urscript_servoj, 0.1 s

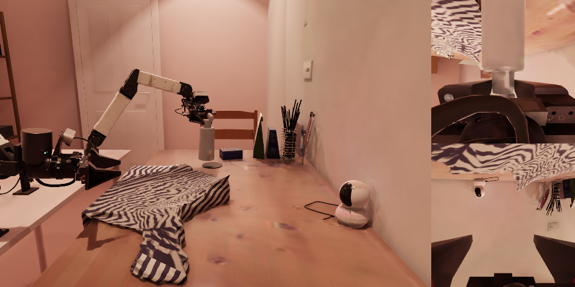R joints 9 66 7 52 -11 0, 314 -215 173, 93 35 -12, -35 94 2, 88. L joints 23 126 111 -54 64 66, 501 353 203, 50 -76 -41, 83 56 -2, 35. Camera 596 -908 394, -4 97 -22, 100 4 -1
servoj([0.1588, 1.1458, 0.1183, 0.9117, -0.1914, -0.0036]) # right
rq_move(0) # right
servoj([0.4038, 2.1958, 1.9317, -0.9339, 1.1199, 1.1486]) # left
rq_move(154) # left

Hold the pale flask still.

servoj([0.2180, 1.3568, 0.1993, 1.0560, -0.2528, -0.0148]) # right
servoj([0.3549, 2.1027, 1.8091, -0.8365, 1.1382, 1.0947]) # left
rq_move(255) # left
